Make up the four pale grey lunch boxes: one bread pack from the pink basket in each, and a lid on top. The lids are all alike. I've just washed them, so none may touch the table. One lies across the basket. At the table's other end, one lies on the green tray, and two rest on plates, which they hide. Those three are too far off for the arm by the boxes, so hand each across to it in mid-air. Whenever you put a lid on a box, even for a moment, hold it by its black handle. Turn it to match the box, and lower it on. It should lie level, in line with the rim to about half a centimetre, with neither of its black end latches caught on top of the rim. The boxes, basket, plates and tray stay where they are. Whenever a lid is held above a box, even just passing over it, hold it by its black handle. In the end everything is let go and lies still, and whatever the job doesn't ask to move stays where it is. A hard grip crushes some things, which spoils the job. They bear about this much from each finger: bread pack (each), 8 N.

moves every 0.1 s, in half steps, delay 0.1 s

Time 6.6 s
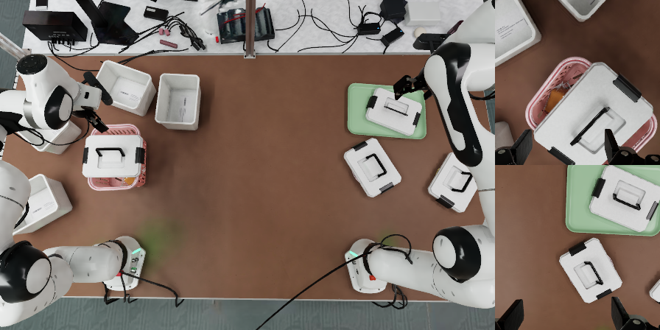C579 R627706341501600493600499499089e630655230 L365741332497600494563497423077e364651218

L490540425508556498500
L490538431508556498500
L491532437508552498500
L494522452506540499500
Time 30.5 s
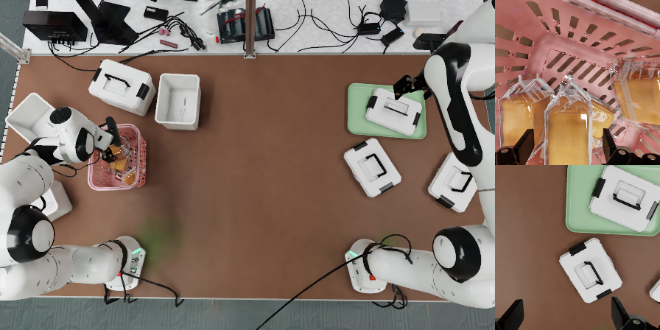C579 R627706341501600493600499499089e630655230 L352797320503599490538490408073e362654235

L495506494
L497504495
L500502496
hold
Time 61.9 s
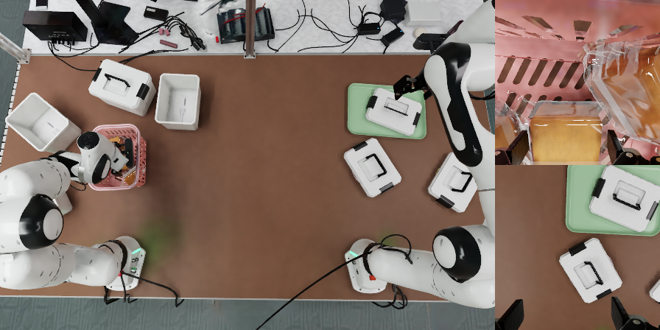C579 R627706341501600493600499499089e630655230 L354815311490599497513498401082e364657243

L495520503
L493514504
L493508504
L494504505
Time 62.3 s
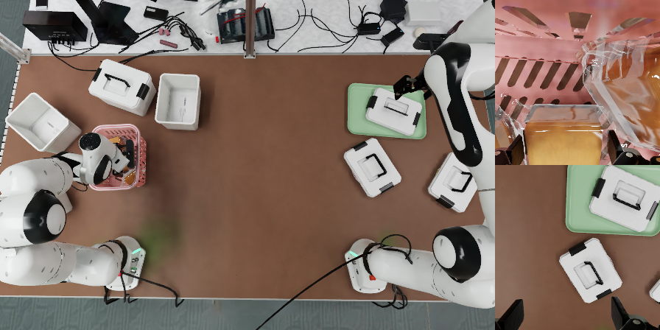C579 R627706341501600493600499499089e630655230 L354817311490599497513498401082e365658245

L496502504
L496500504
L496500502
hold
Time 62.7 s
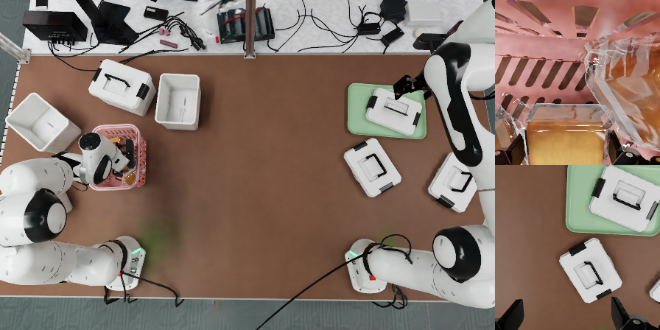C579 R627706341501600493600499499089e630655230 L354818311490599498514499401082e365658246

hold
L504502496
L504502496
L504500496
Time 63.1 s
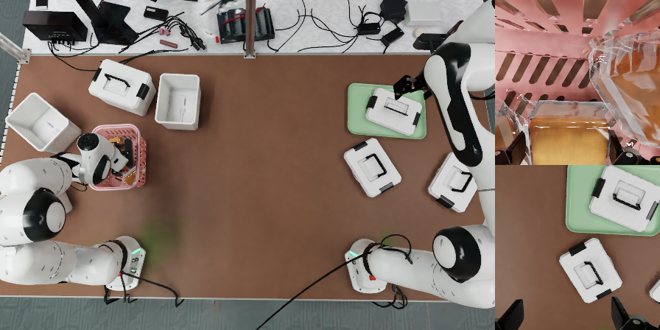C579 R627706341501600493600499499089e630655230 L353818312491600499514500401082e364658246

L503500496
hold
hold
hold
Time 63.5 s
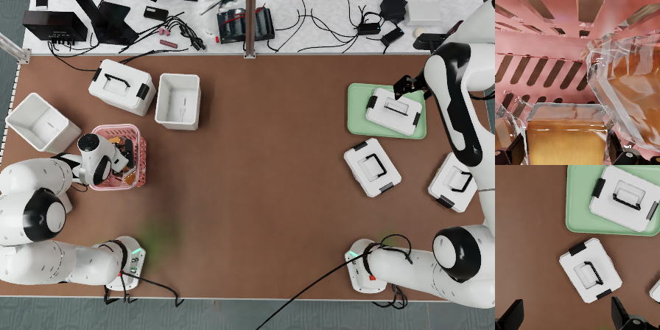C579 R627706341501600493600499499089e630655230 L354818311491600498515500401082e364658246

hold
hold
L500498500500502500486
L500498500500502500486
L500498500500502500488
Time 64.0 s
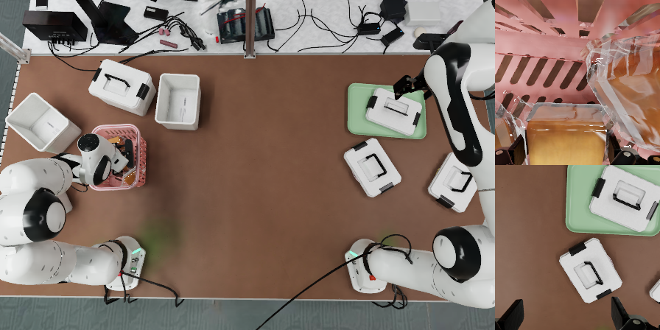C579 R627706341501600493600499499089e630655230 L354818311491600499515500401075e364658246

hold
hold
hold
L501484497
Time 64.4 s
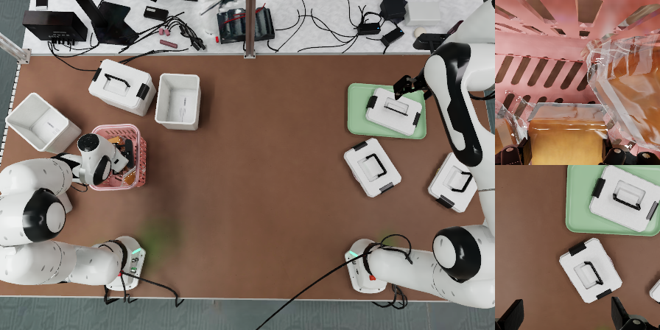C579 R627706341501600493600499499089e630655230 L354818312491600499514500401068e364658246

L501468497
L504442498
L505416497
L510396497
L512386496
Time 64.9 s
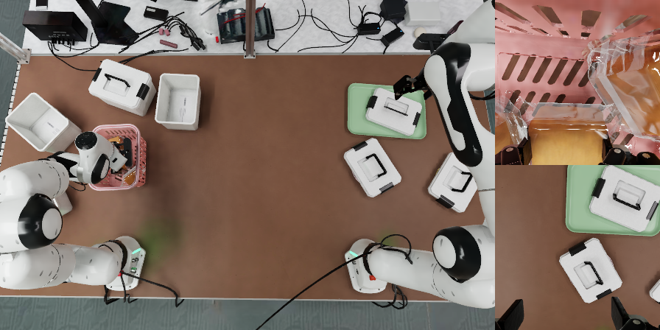C579 R627706341501600493600499499089e630655230 L354813312491600498514500401068e363656241

L513382494
L513384491
L513388491
L514390493
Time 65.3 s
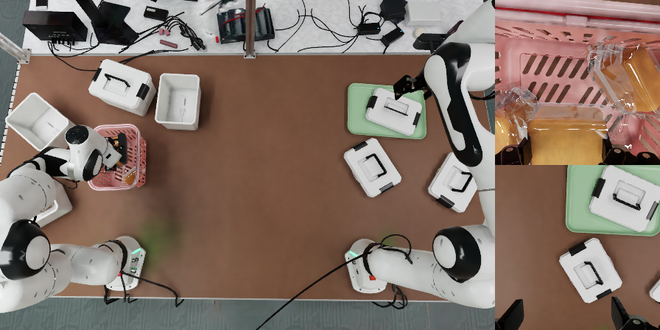C579 R627706341501600493600499499089e630655230 L354800313491600499514500401068e362652228

L515390495
L514390497
L511416499
L509446500
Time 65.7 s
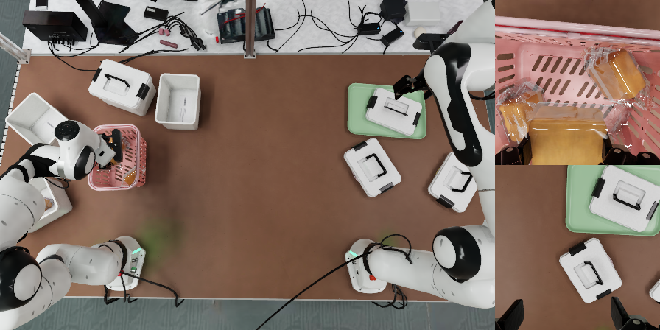C579 R627706341501600493600499499089e630655230 L356784312491600499514500401068e360651214

L506472499
L506486499
L507492501
L507492501
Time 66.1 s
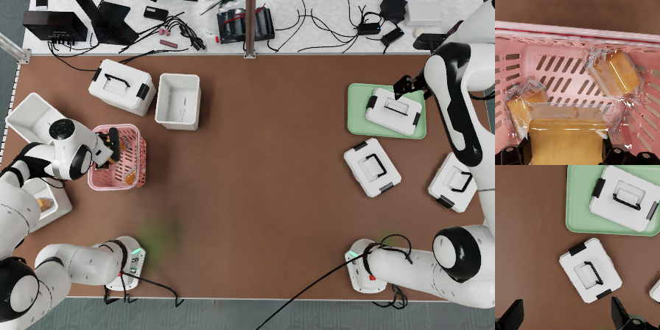C579 R627706341501600493600499499089e630655230 L356780312492600500514501401068e360651209

L504492503
L502492504
L500494504
L499496503
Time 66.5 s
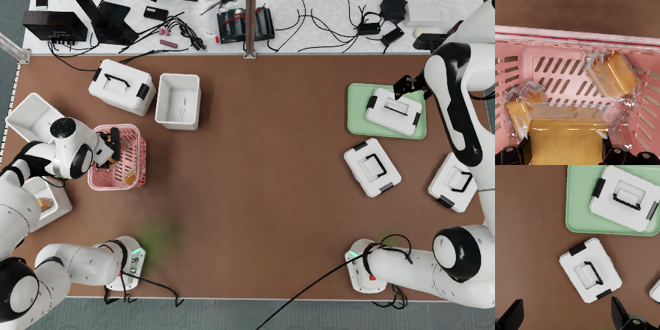C579 R627706341501600493600499499089e630655230 L357779312491600499513500401068e360651209

hold
hold
hold
hold
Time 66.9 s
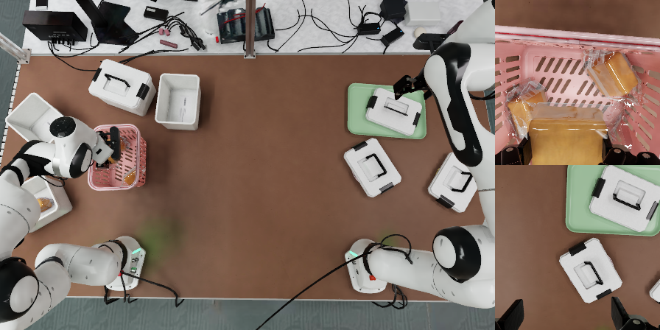C579 R627706341501600493600499499089e630655230 L357778312491600499513500401068e360651209

hold
hold
hold
L515490517
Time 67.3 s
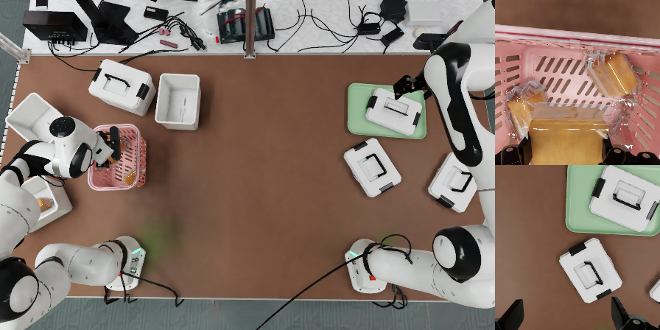C579 R627706341501600493600499499089e630655230 L357778312491600499514500401068e359651209

L530480534499504498500
L549474554
L558474567499506498500
L561482574497506499500
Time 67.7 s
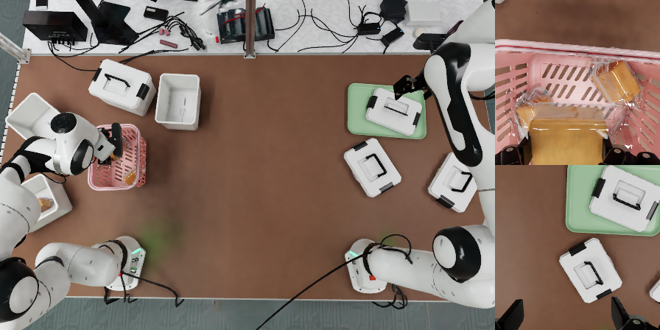C579 R627706341501600493600499499089e630655230 L360776315493600499513500401068e359651210

L563492578497506499500
L564500580496506500500
L565506582496506500500
L565508582496506500500
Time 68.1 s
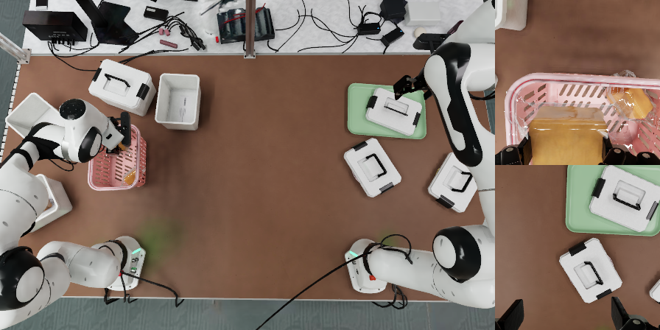C579 R627706341501600493600499499089e630655230 L371771325494600500510501400068e362651218

L566510583
L564512584497504499500
L564514584497504499500
L564514584497506499500
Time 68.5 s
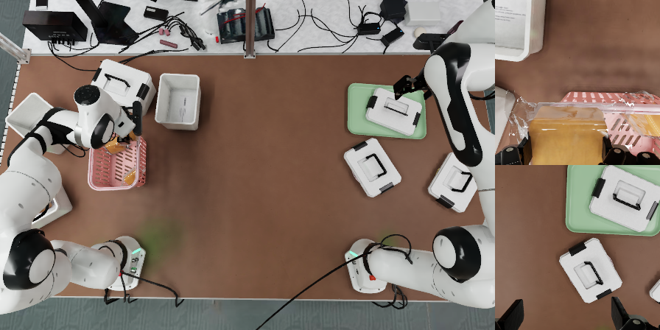C579 R627706341501600493600499499089e630655230 L381771336495600500507501400068e366652228

L564514584497506499500
L567514585497506499500
L567514585497506499500
L567514585
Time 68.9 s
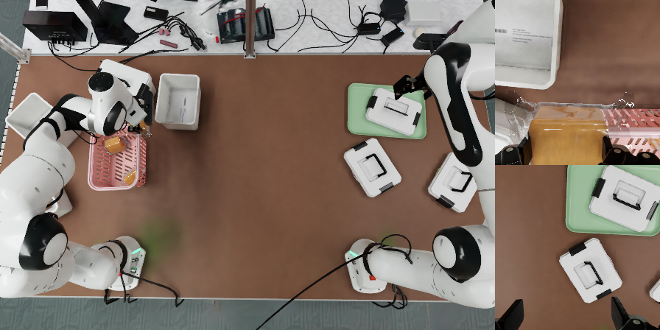C579 R627706341501600493600499499089e630655230 L391771346496600501504501400068e370655238

L565514586496504497500
L565514586
L565516586496504497500
L566520588496506497500
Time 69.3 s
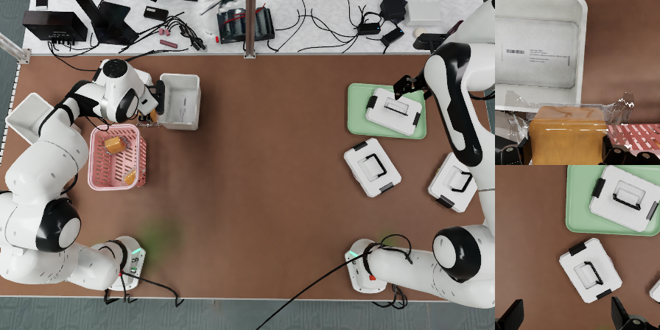C579 R627706341501600493600499499089e630655230 L400771356497600500501500400068e374660247

L566522588498506496500
L566528588498506496500
L566534588498506496500
L562544585496506497500
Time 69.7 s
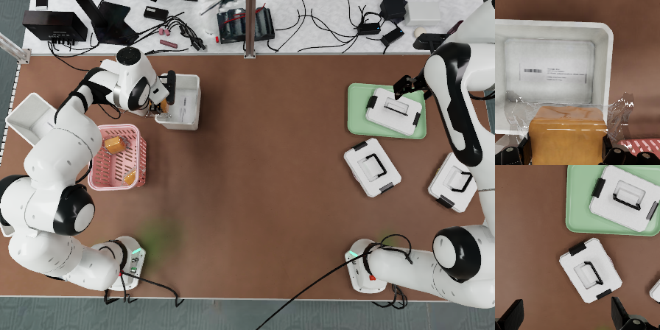C579 R627706341501600493600499499089e630655230 L410772367498600500499500400067e379666257

L562552585498506496500
L551570575498506496500
L542586566498504496500
L526600548
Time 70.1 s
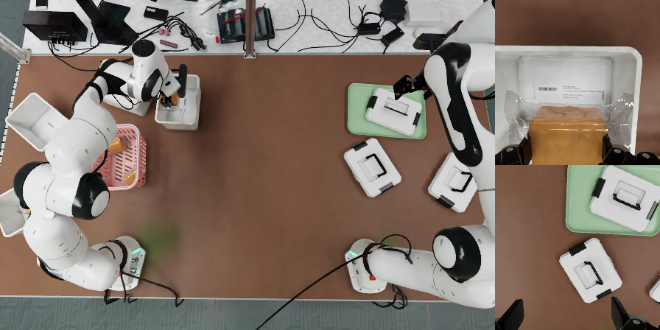C579 R627706341501600493600499499089e630655230 L418776375499600500496500400067e383673265

L516606537
L508608530
L505608524
L503606521
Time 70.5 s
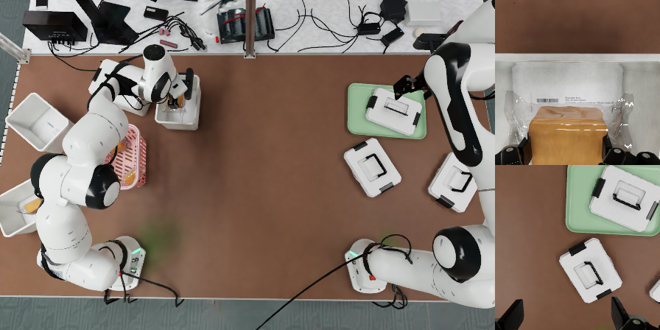C579 R627706341501600493600499499089e630655230 L421791378498600498495498400067e386682272

L503600519
L502578517
L502568517
L500558518
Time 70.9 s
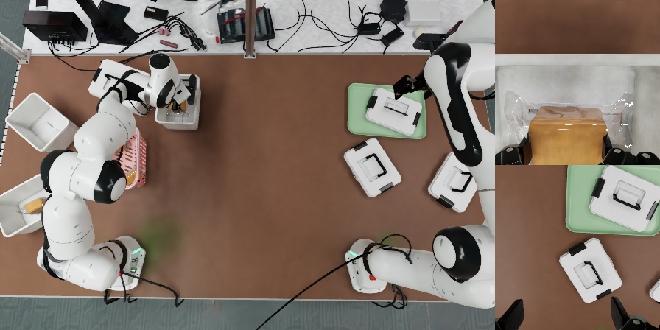C579 R627706341501600493600499499089e630655230 L422804379498600498495498400067e387687276

L500554518
L499546516
L499542516
L499538516
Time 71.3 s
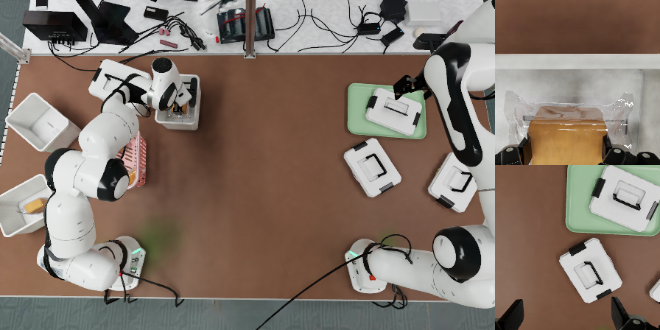C579 R627706341501600493600499499089e630655230 L422810379498600498495498400067e388690278

L499536516
L499536516
L499536516
L499536516
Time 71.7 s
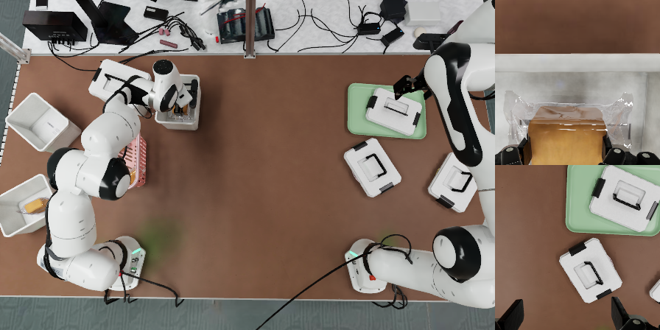C579 R627706341501600493600499499089e630655230 L422813379498600498495498400067e388691278

L499532516
L499526516
L499520516
L499516516
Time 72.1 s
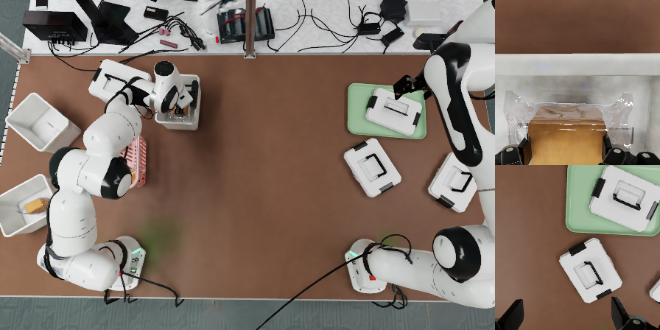C579 R627706341501600493600499499089e630655230 L422815379498600498495498400067e388693279

L498516514
L497516513
L495512509
L496506506
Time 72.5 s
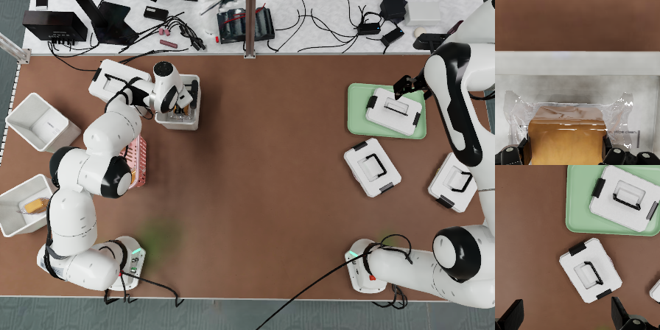C579 R627706341501600493600499499089e630655230 L422817380500600499495499400067e388694280

hold
hold
hold
hold
